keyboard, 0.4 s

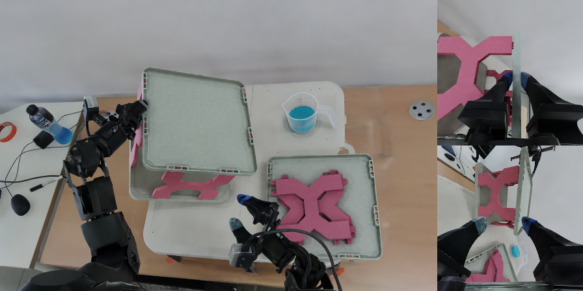R -152 798 282, -69 2 73, 40 -82 40, 65. L -335 680 505, 44 33 83, 57 -82 2, 14. Camera 993, -20 86 48, 97 23 0

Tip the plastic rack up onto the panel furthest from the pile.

R> a32 r1 w10 i9 q7 l6 x9 L> a30 f31 s2 i1 q2 l12 x14
